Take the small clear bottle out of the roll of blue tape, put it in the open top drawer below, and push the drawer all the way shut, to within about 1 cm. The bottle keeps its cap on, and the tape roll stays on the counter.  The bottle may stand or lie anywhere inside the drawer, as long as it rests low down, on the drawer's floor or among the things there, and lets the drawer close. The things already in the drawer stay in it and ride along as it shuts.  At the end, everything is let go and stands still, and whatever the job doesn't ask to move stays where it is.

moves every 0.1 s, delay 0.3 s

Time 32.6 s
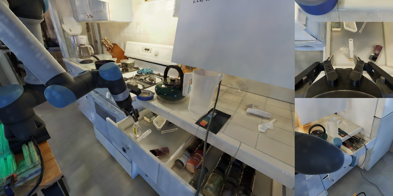C530 R484605376524594525572501430063

R450516451518501481463
R464537465517501481477
R475555476517501482478
R488564488515501484486
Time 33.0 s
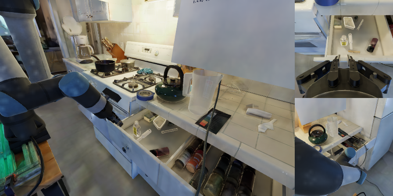C530 R471603363534586537572501431023

R497568498513501486500
R504555506509501490500
R509541511506500494500
R508525510503500497500
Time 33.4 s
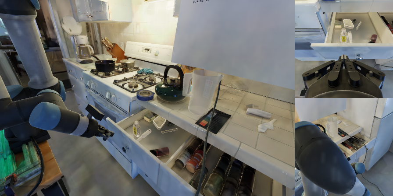C530 R463615354548572550572501430001

R506514508
R504507505
R503503503
R502501501
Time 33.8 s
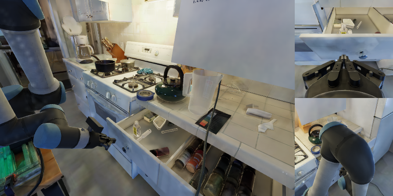C530 R464626356553566554571500430001

hold
hold
hold
hold
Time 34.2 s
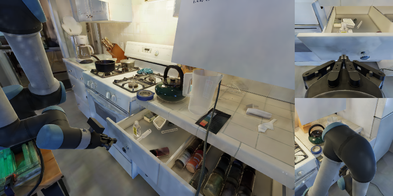C530 R464627357553566554571500430001

hold
R503500503
R506500506
R511500511
R515500516
R523500525
R531500532
R539500541
